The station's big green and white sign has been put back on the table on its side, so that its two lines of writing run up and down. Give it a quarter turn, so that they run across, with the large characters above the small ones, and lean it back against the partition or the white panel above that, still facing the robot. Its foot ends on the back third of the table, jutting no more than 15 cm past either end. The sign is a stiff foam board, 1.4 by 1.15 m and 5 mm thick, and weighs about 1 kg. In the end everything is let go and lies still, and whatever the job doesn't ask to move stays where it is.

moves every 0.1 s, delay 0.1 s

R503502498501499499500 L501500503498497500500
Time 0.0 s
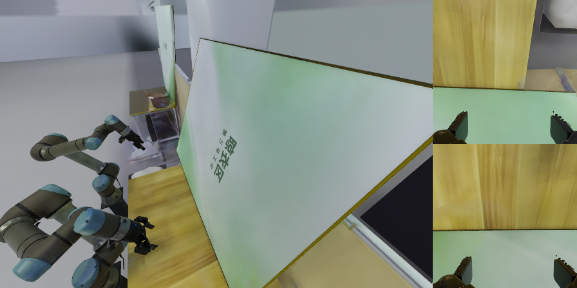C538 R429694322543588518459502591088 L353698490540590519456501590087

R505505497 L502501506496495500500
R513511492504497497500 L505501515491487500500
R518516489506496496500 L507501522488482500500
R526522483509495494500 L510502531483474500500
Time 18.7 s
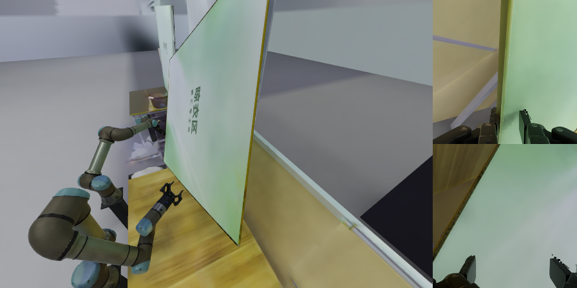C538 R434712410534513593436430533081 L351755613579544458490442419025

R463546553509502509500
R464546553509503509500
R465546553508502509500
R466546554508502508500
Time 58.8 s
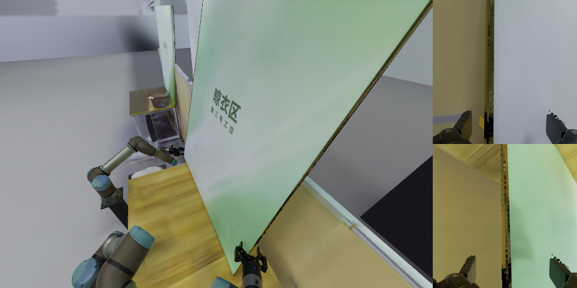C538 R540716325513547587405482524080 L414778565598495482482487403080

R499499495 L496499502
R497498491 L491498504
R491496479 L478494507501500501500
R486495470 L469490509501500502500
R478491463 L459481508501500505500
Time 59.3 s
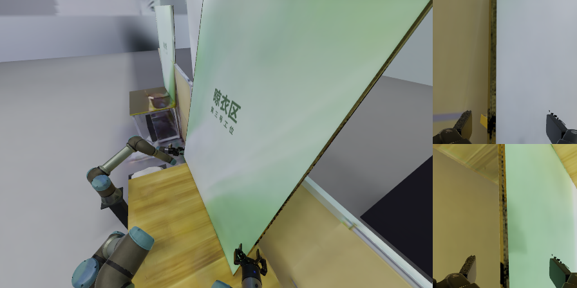C538 R538716320513547587405482524080 L410777566598495482482487403080

R474490463 L456476505501500507500
R469489467 L454470499502500510500
R467490470 L456469496503500511500
R469491477 L462469492503500511500
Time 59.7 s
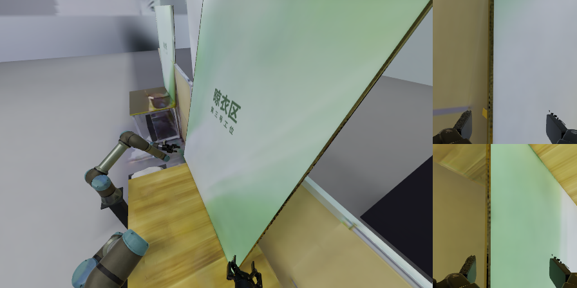C538 R529713308513547587405482524080 L394770567598506482483486402080

R472492481 L468471491503500510500
R480494489 L479479492502500508500
R486495492 L485485495501500505500
R494497496 L494493499
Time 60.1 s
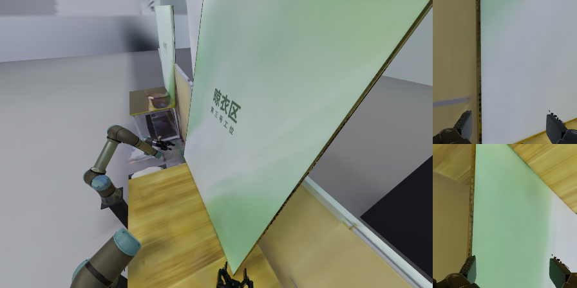C538 R520710302513547587405482524080 L384761564597518483485487402080

R497499498 L497496500
L499498500
hold
hold
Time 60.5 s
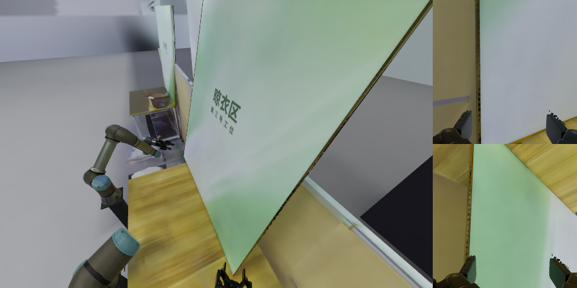C538 R519710301513547587405482524080 L383760564597519483485487402080

hold
hold
hold
hold
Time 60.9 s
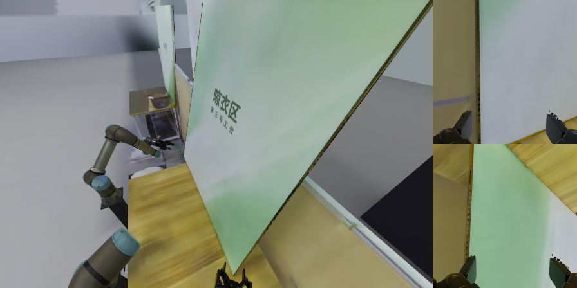C538 R519710301513547587405482524080 L382759563597519483485487402080

hold
hold
hold
hold
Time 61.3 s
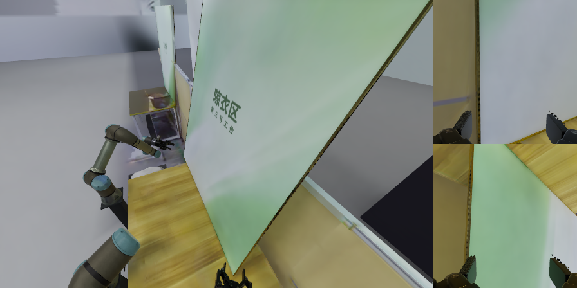C538 R519710301513547587405482524080 L382759563597519483485487402080

hold
hold
hold
hold
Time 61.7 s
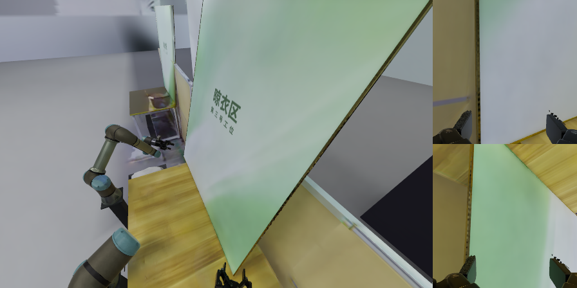C538 R519710301513547587405482524080 L382759563597519483485487402080

done
